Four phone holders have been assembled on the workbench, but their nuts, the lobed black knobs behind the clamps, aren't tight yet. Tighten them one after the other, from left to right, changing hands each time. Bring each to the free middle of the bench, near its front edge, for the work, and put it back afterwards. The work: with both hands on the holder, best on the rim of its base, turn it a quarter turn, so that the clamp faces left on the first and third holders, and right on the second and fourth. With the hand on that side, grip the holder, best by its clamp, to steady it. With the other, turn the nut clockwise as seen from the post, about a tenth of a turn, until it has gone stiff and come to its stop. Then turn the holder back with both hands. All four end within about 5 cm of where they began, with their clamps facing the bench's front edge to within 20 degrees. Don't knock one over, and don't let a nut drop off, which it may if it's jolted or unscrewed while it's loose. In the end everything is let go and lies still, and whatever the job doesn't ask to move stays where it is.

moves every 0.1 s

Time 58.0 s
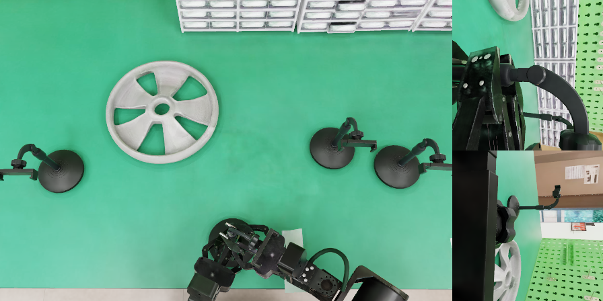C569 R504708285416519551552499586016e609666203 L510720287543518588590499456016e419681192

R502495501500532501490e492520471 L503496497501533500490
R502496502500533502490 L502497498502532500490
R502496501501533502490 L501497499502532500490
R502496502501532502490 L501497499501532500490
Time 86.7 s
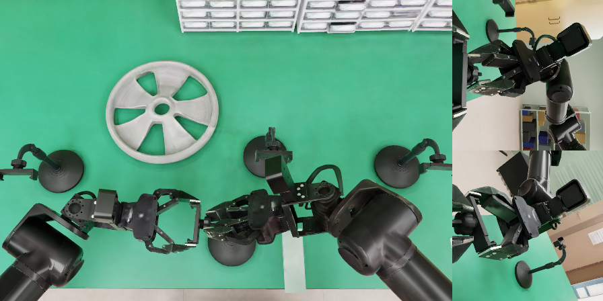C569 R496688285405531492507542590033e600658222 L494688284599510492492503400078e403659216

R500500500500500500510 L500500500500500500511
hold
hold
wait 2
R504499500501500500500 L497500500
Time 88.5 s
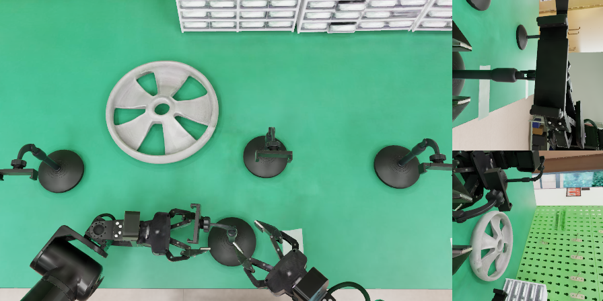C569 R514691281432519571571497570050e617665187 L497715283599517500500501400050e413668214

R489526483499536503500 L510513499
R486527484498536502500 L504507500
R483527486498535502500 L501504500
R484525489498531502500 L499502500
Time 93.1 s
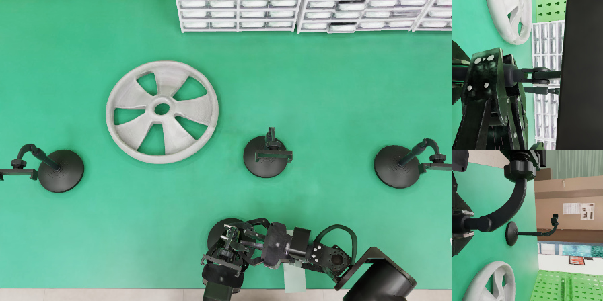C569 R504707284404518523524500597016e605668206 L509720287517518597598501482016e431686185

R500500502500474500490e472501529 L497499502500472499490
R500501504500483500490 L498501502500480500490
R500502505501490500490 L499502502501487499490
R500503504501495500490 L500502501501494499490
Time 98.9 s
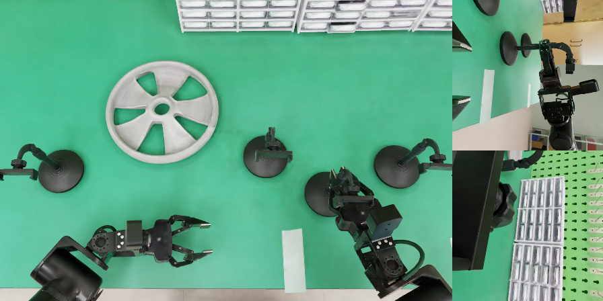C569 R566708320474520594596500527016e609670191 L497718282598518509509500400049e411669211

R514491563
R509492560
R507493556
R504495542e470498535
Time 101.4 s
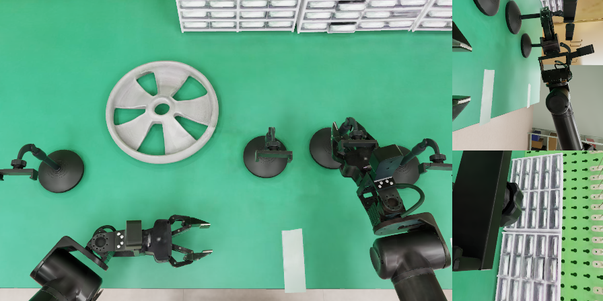C569 R571709347474518595596500526035e594671212 L497718282598517509509500400049e411669211

R502497491500500500518
R509497478500500500512
R513498467
R522498456499503499500
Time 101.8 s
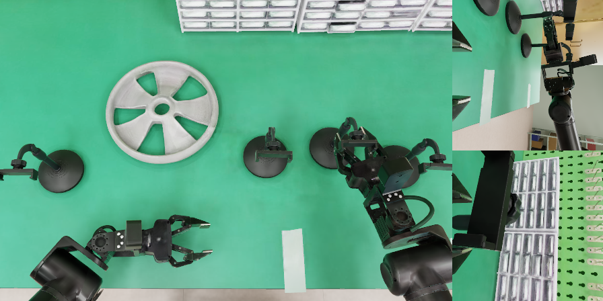C569 R574706338475517595597500525049e601671203 L497718282598517509509500400049e411669211

R527499450499505500500
R535501447499506500500
R541503447499508499500
R548503460499510499500
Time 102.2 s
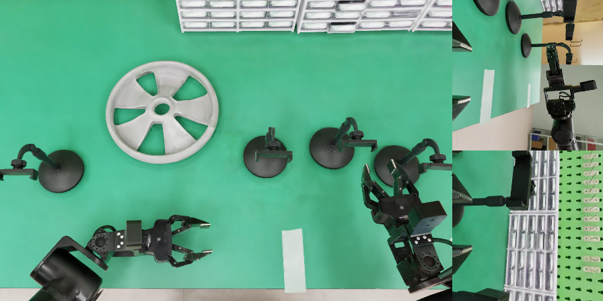C569 R589705319485517597599500515049e614668186 L497718282598517509509500400049e411669211

R552503473499511500500e512493471
R552501493500511500500e503499487
R550501506500511500500
R536500509500508500500
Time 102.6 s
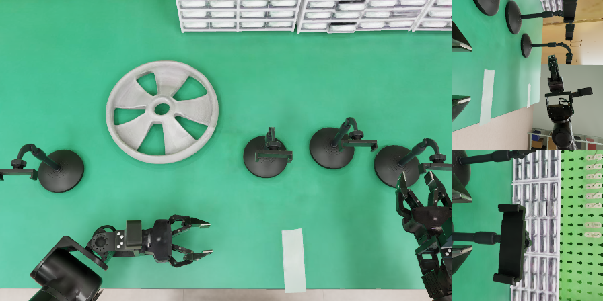C569 R606706315498518598600500502049e616667180 L497718282598517509509500400049e411669211

R523498509500506500500
R511499505
R505499502
hold
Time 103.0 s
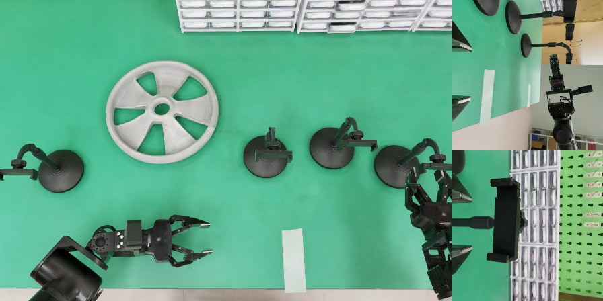C569 R612705318503518598600500497049e615667182 L497718282598517509509500400049e411669211

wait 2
R501501504
R500502508
R497503517
R496505524
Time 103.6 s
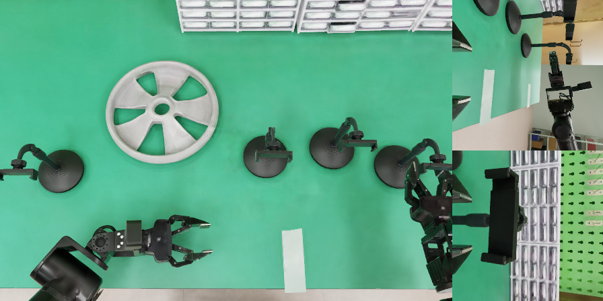C569 R613706322504518598600500496049e613669186 L497718282598517509509500400049e411669211

R496504527501501500500
R497504527
R496503523
R498501519
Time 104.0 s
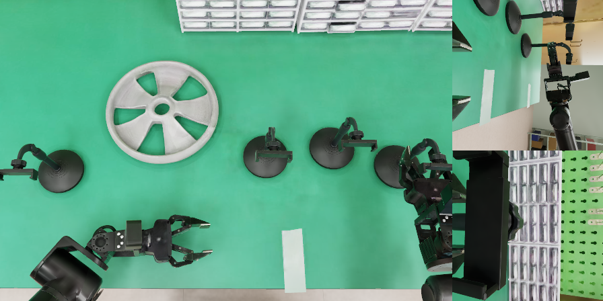C569 R612708332505517598600500495049e608671195 L497718282598517509509500400049e411669211

R498500513
R498501508
R498500504500499500460
R498501501500499500460
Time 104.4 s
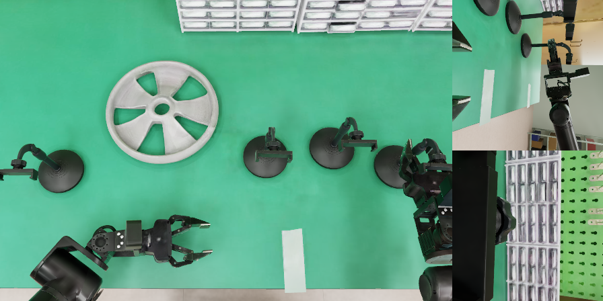C569 R612708334505517598600500495038e606671198 L497718282598517509509500400049e411669211

R498501500500500500469
R498501500499500500489
R498501500499500500492
R498501500500499500492
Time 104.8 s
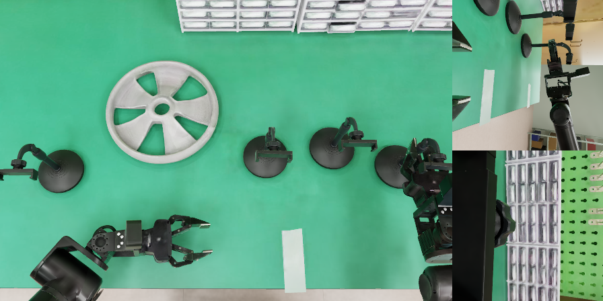C569 R612708335505517598600500495016e606671198 L497718282598517509509500400049e411669211

R498501500500499500492
R499497500
R499493500
R499489500
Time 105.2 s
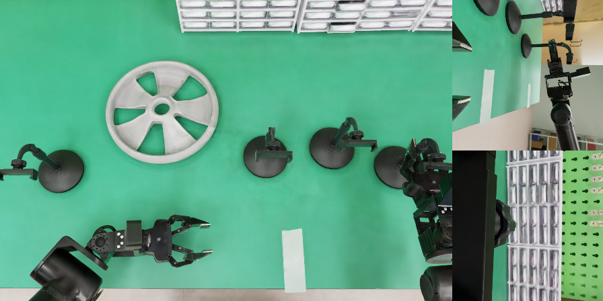C569 R612708334504519598600500496016e607670198 L497718282598517509509500400049e411669211

R500486500
R501488501
R503492501
R503495501
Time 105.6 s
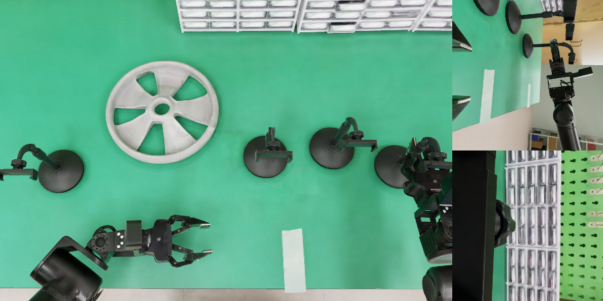C569 R611706334504519598600500496016e608670197 L497718282598517509509500400049e411669211

R503494501
R503494501
R502495501
R500497501
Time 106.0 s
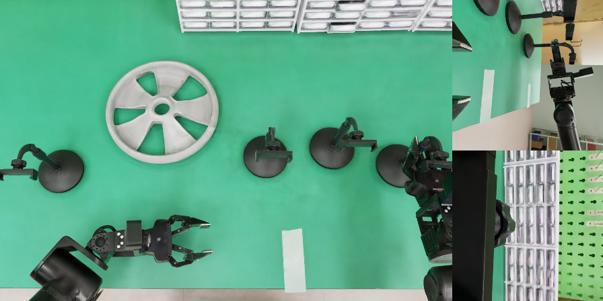C569 R612705334504518598600500496016e608669197 L497718282598517509509500400049e411669211

hold
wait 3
R499499494
R498499488
R497502473
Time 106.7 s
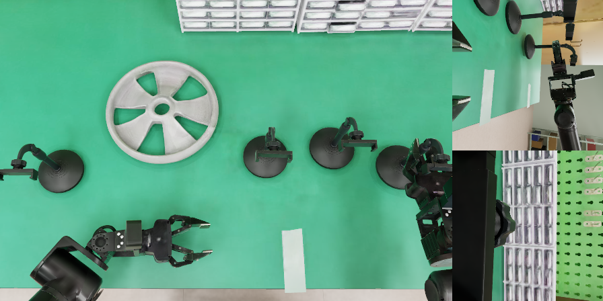C569 R611703331504517598600500496016e610669193 L497718282598517509509500400049e411669211

R495504460
R486505453
R478506451499498499490
R463506459
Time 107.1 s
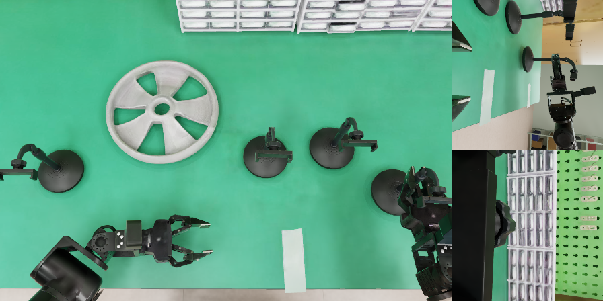C569 R606703317504516599600500496016e615668180 L497718282598517509509500400049e411669211

R455507468
R443506476
R438507480
R435506482499498501490e478518491
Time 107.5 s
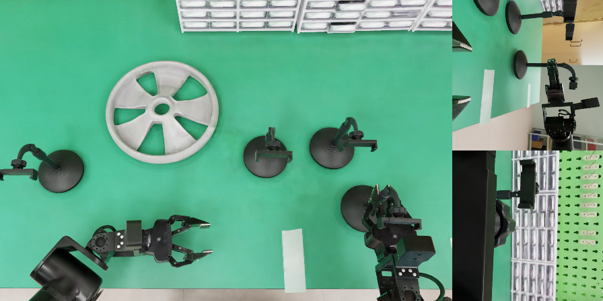C569 R583704306504517599600498497016e612671174 L497718282598517509509500400049e411669211

R435505482499498501490e475519492
R437504482
R436504482499498501490
R435503483
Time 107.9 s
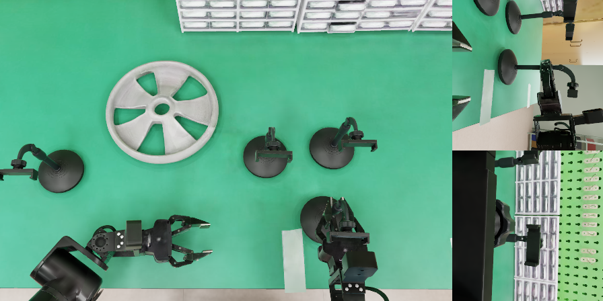C569 R559705300503517598600498497016e602678173 L497718282598517509509500400049e411669211

R436502484
R436502484
R435502484499498501490
R434502484
